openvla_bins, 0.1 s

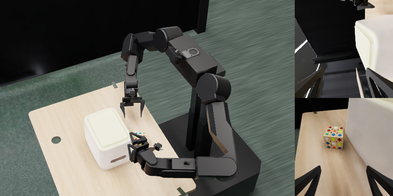R -75 90 2303, 6 94 -34, -100 4 -8, 81. L -74 190 2002, -54 -60 58, -14 75 65, 75. Base. Camera 1799, 0 -69 -73

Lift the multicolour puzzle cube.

137 142 120 130 132 131 208 132 121 124 114 113 147 195 128 128 128
